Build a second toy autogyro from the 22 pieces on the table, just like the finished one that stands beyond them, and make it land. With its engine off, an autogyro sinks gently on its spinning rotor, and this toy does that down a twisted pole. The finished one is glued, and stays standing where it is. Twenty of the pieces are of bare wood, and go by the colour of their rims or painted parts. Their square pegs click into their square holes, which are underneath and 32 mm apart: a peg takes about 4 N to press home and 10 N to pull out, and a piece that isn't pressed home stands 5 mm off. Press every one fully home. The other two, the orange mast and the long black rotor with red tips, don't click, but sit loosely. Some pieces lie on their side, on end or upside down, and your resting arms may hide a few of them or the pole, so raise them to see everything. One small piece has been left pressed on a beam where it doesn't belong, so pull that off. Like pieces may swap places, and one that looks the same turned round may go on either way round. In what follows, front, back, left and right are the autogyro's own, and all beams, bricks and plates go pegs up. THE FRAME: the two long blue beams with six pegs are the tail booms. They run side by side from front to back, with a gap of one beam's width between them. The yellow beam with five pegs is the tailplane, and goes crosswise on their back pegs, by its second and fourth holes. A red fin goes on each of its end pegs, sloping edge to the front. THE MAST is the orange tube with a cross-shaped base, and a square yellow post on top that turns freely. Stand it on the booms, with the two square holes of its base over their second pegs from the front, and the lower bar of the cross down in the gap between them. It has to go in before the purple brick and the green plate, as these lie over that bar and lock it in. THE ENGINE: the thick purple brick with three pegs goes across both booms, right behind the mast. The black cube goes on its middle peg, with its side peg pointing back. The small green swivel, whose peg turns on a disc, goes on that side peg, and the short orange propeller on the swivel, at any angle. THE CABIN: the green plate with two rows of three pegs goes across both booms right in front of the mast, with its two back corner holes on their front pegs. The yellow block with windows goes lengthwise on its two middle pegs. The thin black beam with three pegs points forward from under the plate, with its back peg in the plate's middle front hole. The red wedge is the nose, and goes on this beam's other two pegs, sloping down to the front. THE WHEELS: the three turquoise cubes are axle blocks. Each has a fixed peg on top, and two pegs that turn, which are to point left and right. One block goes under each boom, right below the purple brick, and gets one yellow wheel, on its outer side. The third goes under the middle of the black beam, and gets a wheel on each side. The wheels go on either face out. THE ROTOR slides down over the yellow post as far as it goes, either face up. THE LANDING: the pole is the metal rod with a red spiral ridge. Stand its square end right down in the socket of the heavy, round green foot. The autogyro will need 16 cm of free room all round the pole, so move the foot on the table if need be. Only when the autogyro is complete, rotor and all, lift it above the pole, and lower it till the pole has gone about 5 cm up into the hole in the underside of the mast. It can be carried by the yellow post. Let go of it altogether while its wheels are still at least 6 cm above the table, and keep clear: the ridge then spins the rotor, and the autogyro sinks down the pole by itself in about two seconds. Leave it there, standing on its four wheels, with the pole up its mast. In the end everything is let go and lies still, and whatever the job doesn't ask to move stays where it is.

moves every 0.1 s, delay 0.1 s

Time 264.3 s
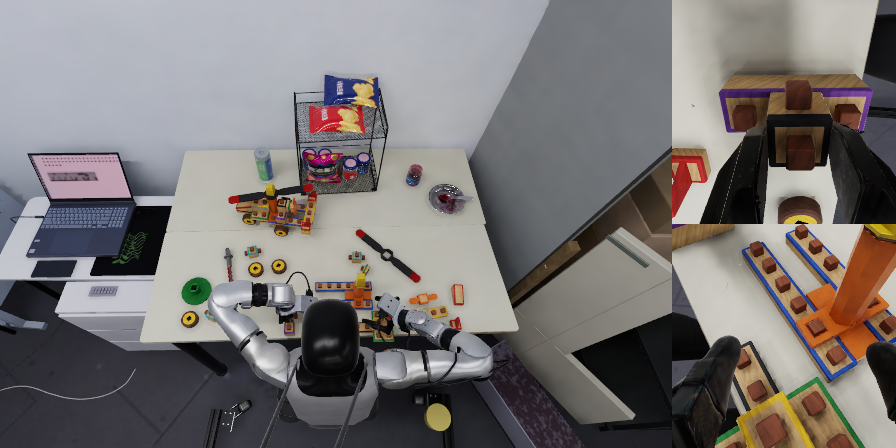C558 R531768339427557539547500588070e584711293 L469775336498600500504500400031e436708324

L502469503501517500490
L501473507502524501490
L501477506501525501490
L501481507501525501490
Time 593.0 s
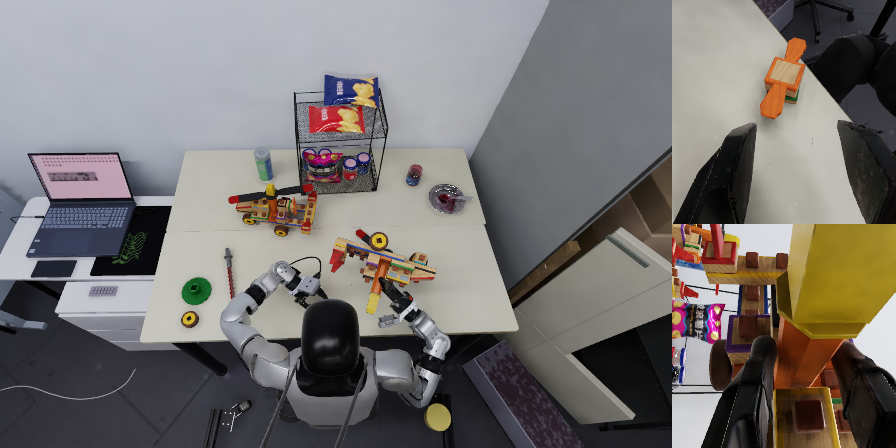C558 R534732349429475566500407465029e560759281 L497771341572555457451497413046e438736322

L511505496501508499500
L509505497501507500500e512497509
L510505496501507499500e513496510
L513504495500508498500
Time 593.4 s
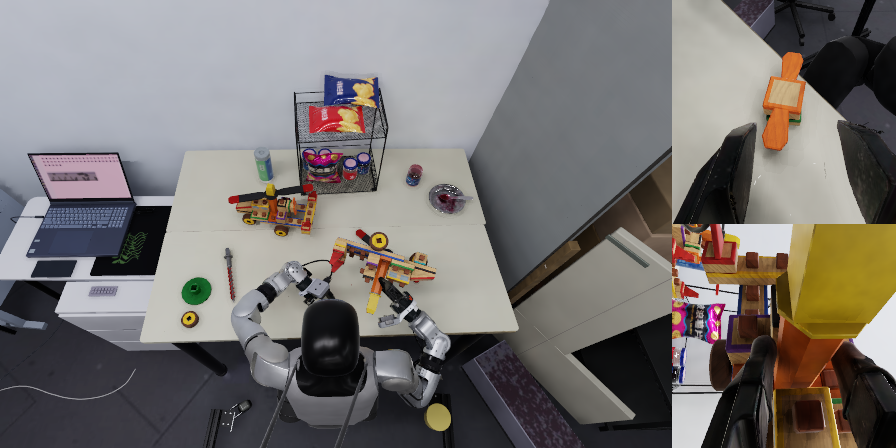C558 R534733349429475566500406465029e560759281 L503773339567554450441499420046e444738325

L511504495499506498500
L509503497499505499500
L507502497500504499500
L507502497500505499500
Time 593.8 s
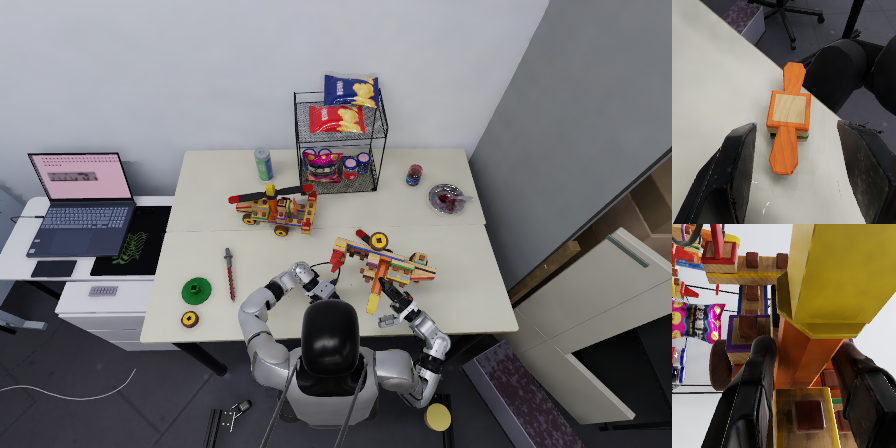C558 R534733349429475566500406465029e560759281 L507774338565552445436499423046e449739327

L507502497501505499500
L506502498501504500500e509495506
L502502499501503500500e504493505
hold
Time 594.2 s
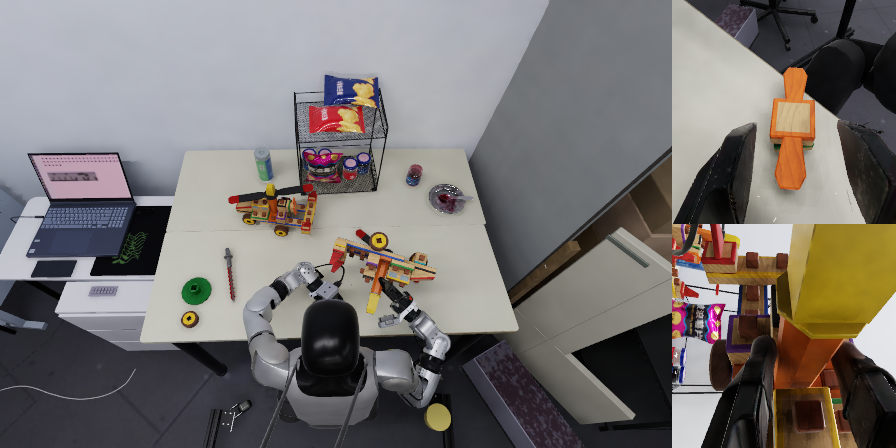C558 R534733349429475566500406465029e560759281 L509775337563552442432500427046e452739328

hold
L501498500
L502498500
hold
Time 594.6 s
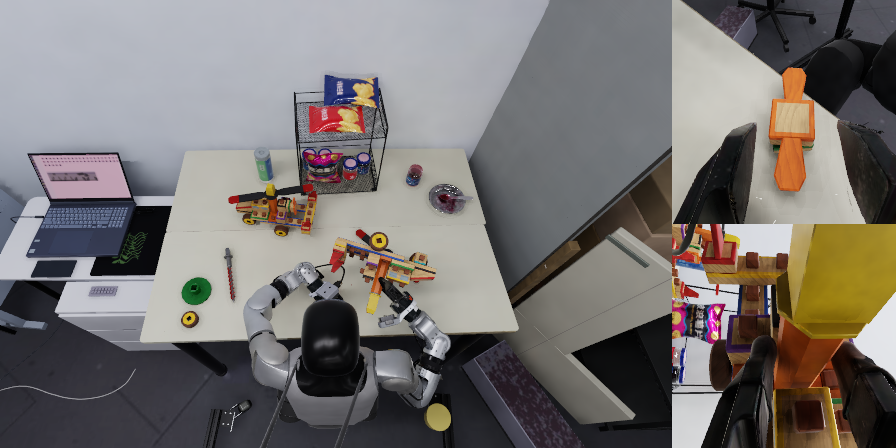C558 R534733349429475566500406465029e560759281 L509775337562552441432500427046e452738329

hold
hold
hold
L503505498
L505509495
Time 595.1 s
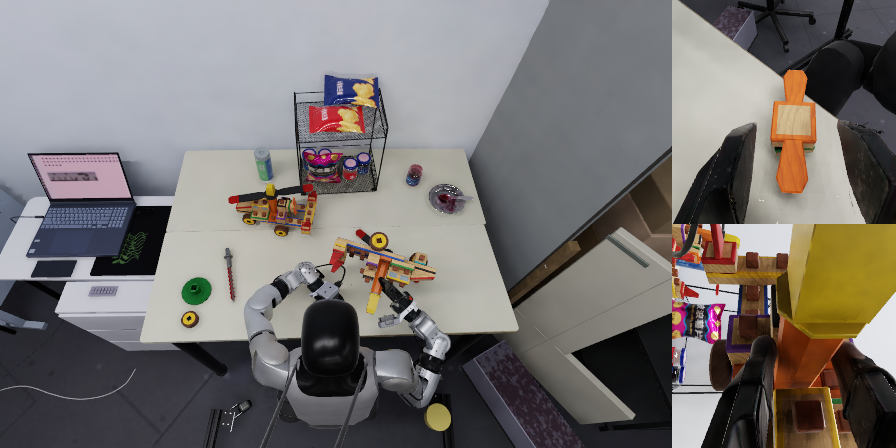C558 R534733349429475566500406465029e560759281 L509775337562552441431500427046e453738329

L507514494
L505516492
L505515493
L502511495
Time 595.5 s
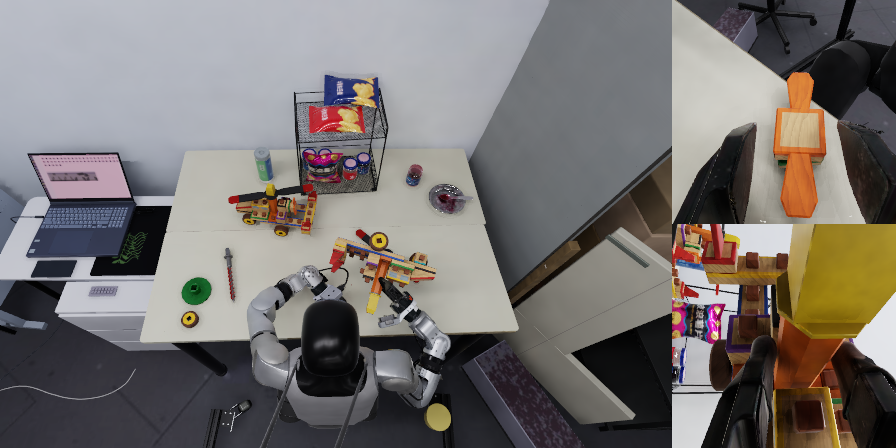C558 R534733349429475566500406465029e560759281 L512778335563551441431501427046e455740329

L502510496
L502510496
L502510495
L501509495e502499501
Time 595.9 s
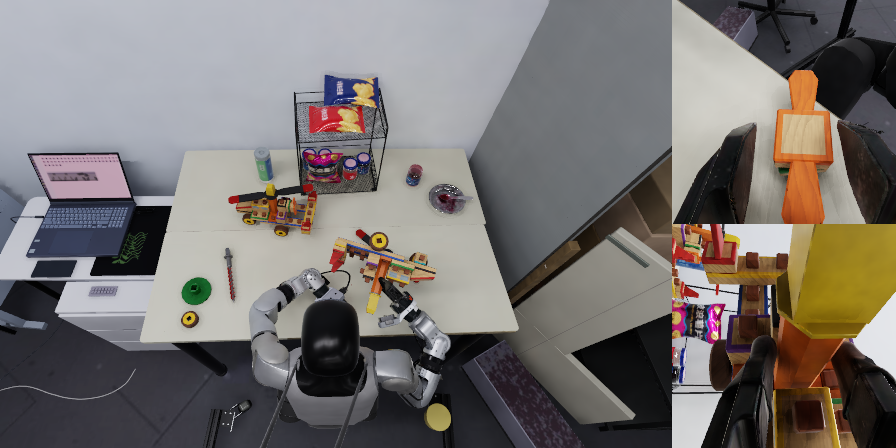C558 R534733349429475566500406465029e560759281 L514781334563551441431501427046e456741328

L501509495e502499501
L502507495
L501505497
L500503498
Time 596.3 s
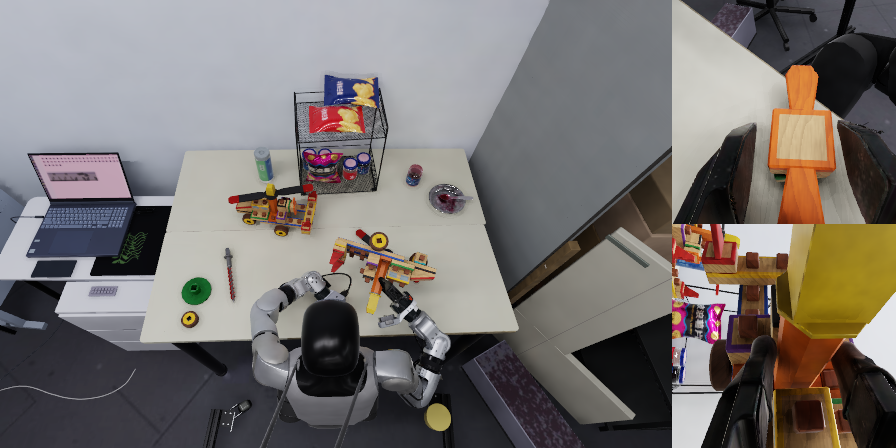C558 R534733349429475566500406465029e560759281 L514783333562552441431501428046e457741329

L500502498
L500502498
L500502498499500500460
L500502498499500500460
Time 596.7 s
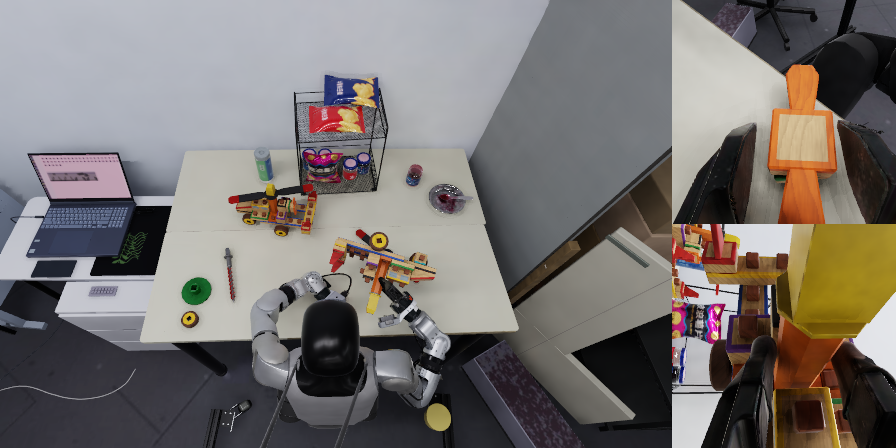C558 R534733349429475566500406465029e560759281 L514784332562552441431501427039e457741329

L500501499499500500468
L499501500499500500470
L499501500500500500470
L500501500500500501470
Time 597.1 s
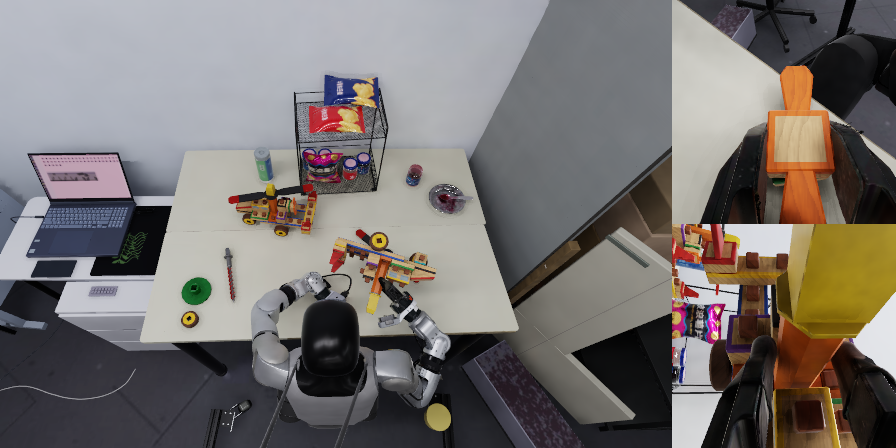C558 R534733349429475566500406465029e560759281 L514784332562551441431501428030e457742329

hold
hold
hold
hold
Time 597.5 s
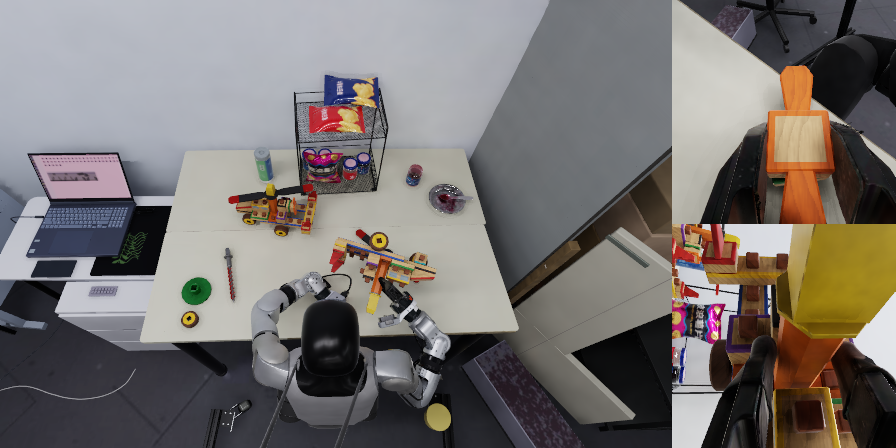C558 R534733349429475566500406465029e560759281 L515784332562551441431500427030e457742328

Le499512492
Le501524483
L499501502e503524483
L497501503
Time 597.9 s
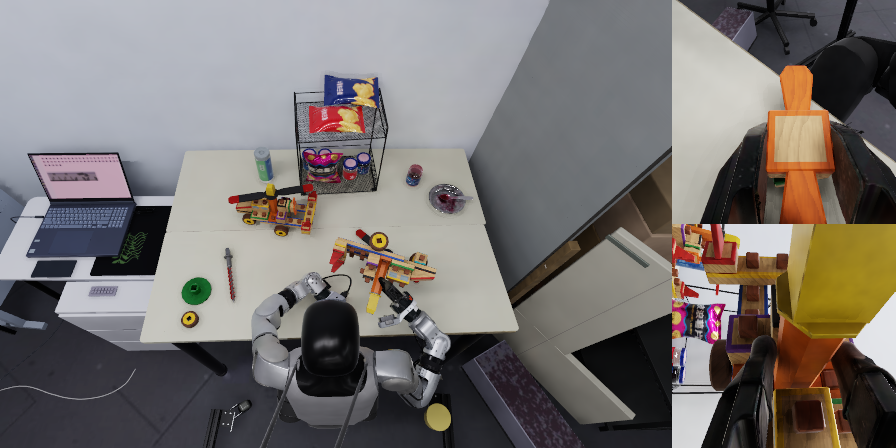C558 R534733349429475566500406465029e560759281 L515784332563551441431500427030e457745326

L498500501
L498501498
L499501496
L499501497
